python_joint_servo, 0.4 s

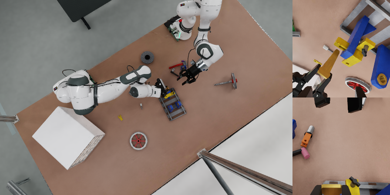R joints -2 33 65 -129 48 194 -88, 375 37 188, 18 70 -69, 98 -14 11, 25. L joints -28 -5 -4 -143 -82 137 -86, 396 148 237, 1 -79 -62, 86 32 -39, 52. Camera 547 -258 1466, -16 9 -98, 56 83 -1
right.servo_j([-0.038, 0.574, 1.140, -2.258, 0.829, 3.388, -1.540])
right.gripper.move(0.025)
left.servo_j([-0.487, -0.084, -0.066, -2.497, -1.428, 2.387, -1.509])
left.gripper.move(0.052)

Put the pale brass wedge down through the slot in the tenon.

right.servo_j([-0.222, 0.850, 1.310, -2.321, 0.621, 3.568, -1.547])
right.gripper.move(0.000)
left.gripper.move(0.053)
